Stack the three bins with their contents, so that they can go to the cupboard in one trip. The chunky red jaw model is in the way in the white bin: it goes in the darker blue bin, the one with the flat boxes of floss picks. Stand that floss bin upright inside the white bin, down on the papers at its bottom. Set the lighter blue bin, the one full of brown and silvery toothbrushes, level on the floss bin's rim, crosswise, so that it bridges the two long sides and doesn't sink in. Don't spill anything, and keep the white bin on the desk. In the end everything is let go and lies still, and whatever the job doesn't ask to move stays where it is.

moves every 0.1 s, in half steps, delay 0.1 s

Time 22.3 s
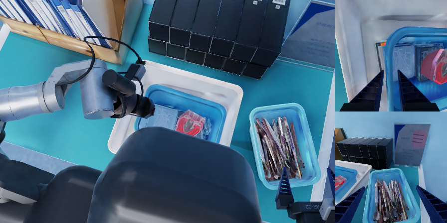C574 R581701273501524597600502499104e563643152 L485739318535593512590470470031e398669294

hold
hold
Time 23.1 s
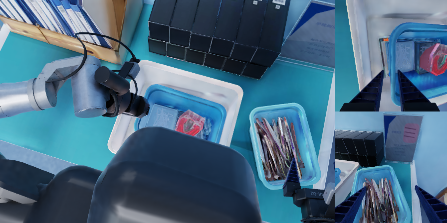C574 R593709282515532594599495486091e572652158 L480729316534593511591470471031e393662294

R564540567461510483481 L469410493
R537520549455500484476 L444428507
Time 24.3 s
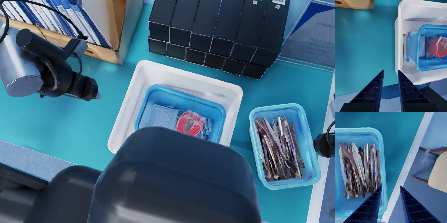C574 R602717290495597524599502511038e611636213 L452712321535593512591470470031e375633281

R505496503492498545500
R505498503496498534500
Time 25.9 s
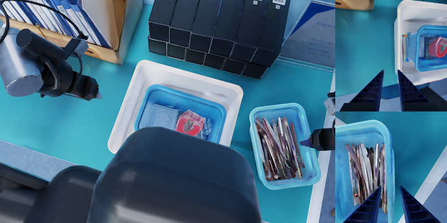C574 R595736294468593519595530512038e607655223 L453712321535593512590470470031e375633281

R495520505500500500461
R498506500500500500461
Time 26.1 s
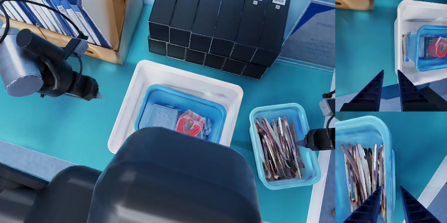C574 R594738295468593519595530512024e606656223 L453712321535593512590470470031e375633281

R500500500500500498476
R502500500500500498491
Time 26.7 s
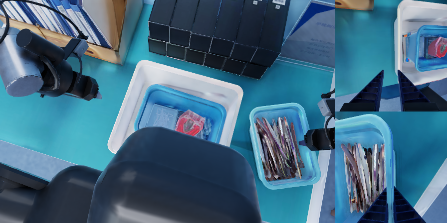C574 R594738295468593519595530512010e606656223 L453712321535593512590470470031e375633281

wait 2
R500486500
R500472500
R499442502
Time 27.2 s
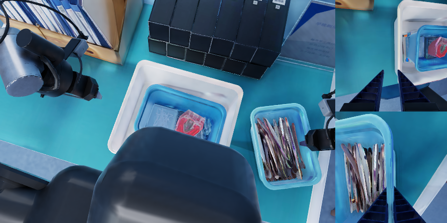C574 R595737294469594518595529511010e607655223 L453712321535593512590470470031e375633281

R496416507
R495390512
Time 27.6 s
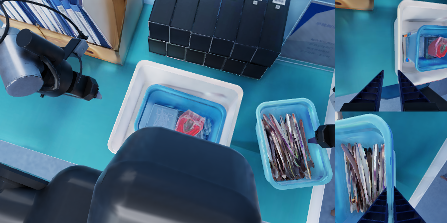C574 R595717294469593517595530511010e610646222 L453712321535593512590470470031e375633281

R443390518504506499491
R406428519504510501491
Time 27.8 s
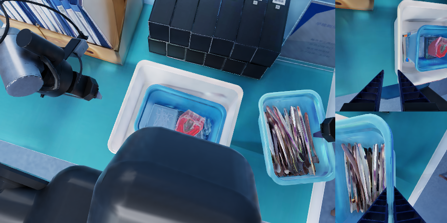C574 R589706295470594519595529507010e610642222 L453712321535593512590470470031e375633281

R388462523504518501491
R373486519502516501491
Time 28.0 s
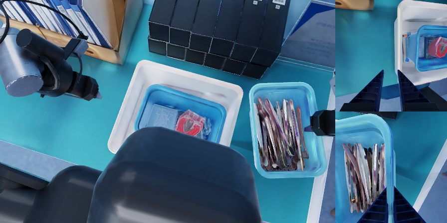C574 R579702297472594522596529499010e610642224 L453712321535593512590470470031e375633281

R371494519504516501491
R371496519504516501491
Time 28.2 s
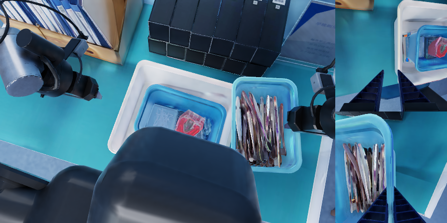C574 R566702299475594524595528490010e609644228 L453712321535593512590470470031e375633281

R369496520502514501491
R369496520502514501491
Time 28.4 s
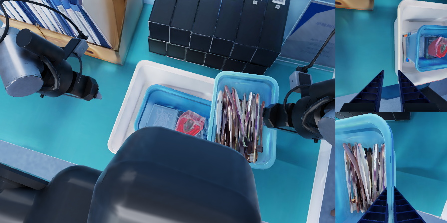C574 R553703301477594526594528483010e607648236 L453712321535593512590470470031e375633281

R371496521504516501491
R387496517504512501491
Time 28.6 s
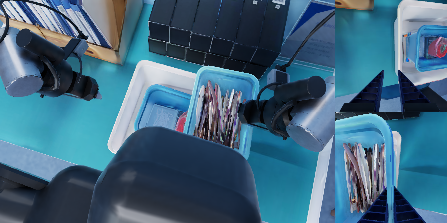C574 R541703303479594528593528475010e602652245 L453712321535593512590470470031e375633281

R400498514502508501491
R429498511502508501491
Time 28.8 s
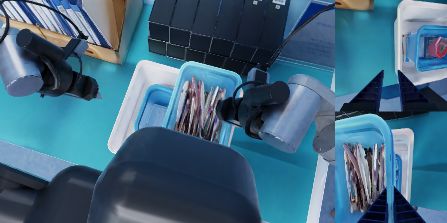C574 R531703304480593530591528471010e597654252 L453712321535593512590470470031e375633281

R447496509502504501491e477484541
R475494506e493478522
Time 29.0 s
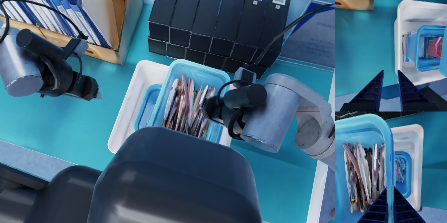C574 R525704305481593530591529469010e594654257 L453712321535593512590470470031e375633281

R491492504
R499496502
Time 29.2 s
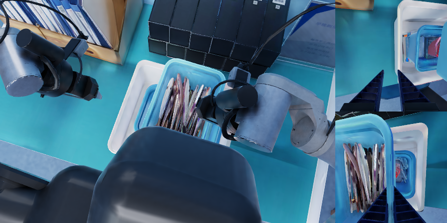C574 R525703305481593530591529469010e594653258 L453712321535593512590470470031e375633281

R495496503
R495494503
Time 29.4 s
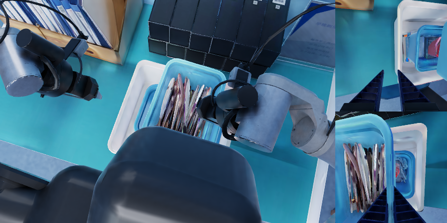C574 R525703305481593530591529469010e594653258 L453712321535593512590470470031e375633281

R495494503
R495494503
R497496503
R497498503
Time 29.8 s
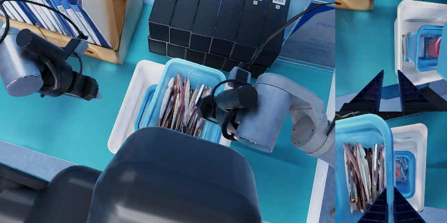C574 R524703305480593531591529470010e594653258 L453712321535593512590470470031e375633281

R498498500
hold
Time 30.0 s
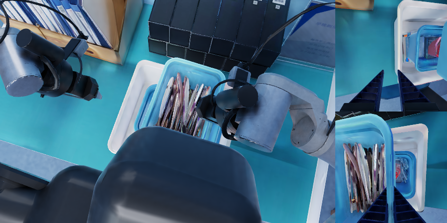C574 R524703305480593531591529470010e594653258 L453712321535593512590470470031e375633281

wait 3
R500512500
R500522498
R499524496
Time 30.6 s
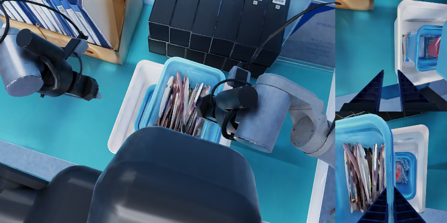C574 R524705306480593532591530470010e594654258 L453712321535593512590470470031e375633281

R499520496
R500518498e505496495
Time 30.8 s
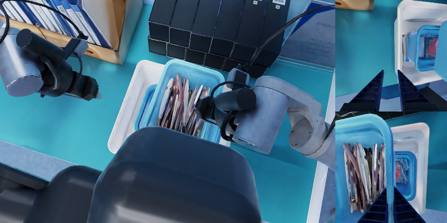C574 R524706306480593531591530470010e594654257 L453712321535593512590470470031e375633281

R501520496e505496495
R503512497498500500529
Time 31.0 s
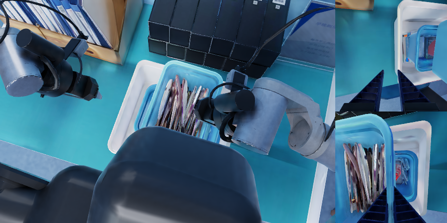C574 R523708305480593531591530470010e594654257 L453712321535593512590470470031e375633281

R504506499498500500529
R505508497498500499521
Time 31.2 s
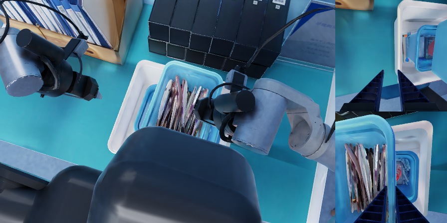C574 R523707306479592532590531471033e594654257 L453712321535593512590470470031e375633281

R507508494497502497505
R507508494
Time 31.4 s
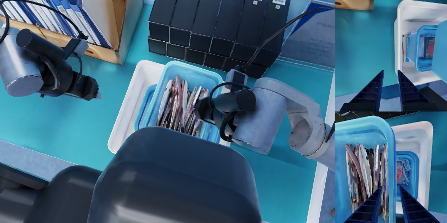C574 R523707306479593532590531470037e594654257 L453712321535593512590470470031e375633281

R504508493
R503506495
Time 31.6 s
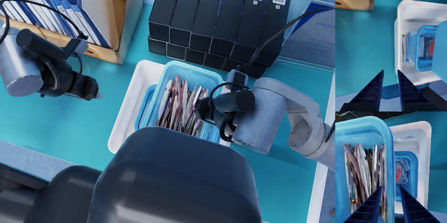C574 R524708306480593531591530470037e594654257 L453712321535593512590470470031e375633281

R501504498
R501504498
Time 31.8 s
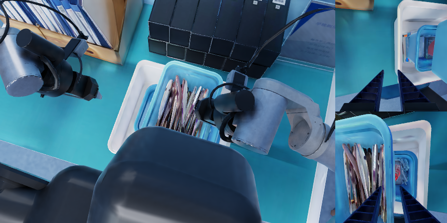C574 R524708305480593531591530470037e594654257 L453712321535593512590470470031e375633281

hold
hold
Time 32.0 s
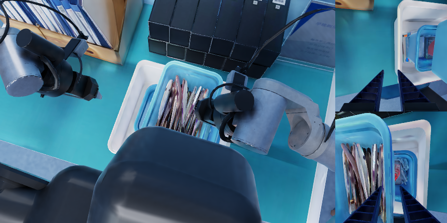C574 R524709305480593531591529470037e594654257 L453712321535593512590470470031e375633281

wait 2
R504480493
R509458487
R516424482
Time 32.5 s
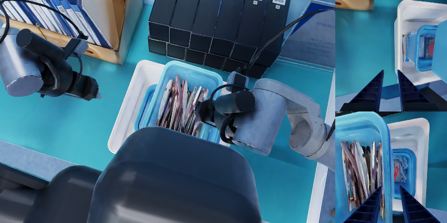C574 R525705303480593530591529469037e595652257 L453712321535593512590470470031e375633281

R521404474
R522396474504498501510
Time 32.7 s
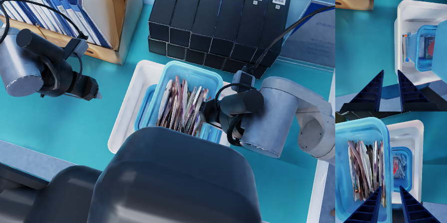C574 R527695300480594529591529469037e597647256 L453712321535593512590470470031e375633281

R522396474504500501510e527414483
R518414481504500499528e522418482
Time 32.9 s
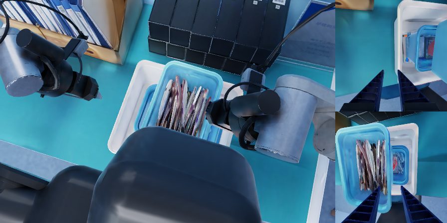C574 R529685296479593529590529469046e600639255 L453712321535593512590470470031e375633281

R514432488504500499524
R507464494502500500513
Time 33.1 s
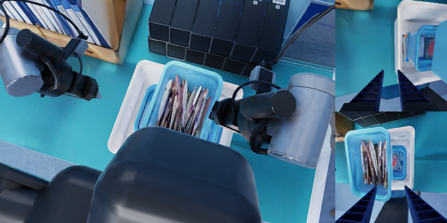C574 R530678294480593530591529470068e601633254 L453712321535593512590470470031e375633281

R503488503
hold
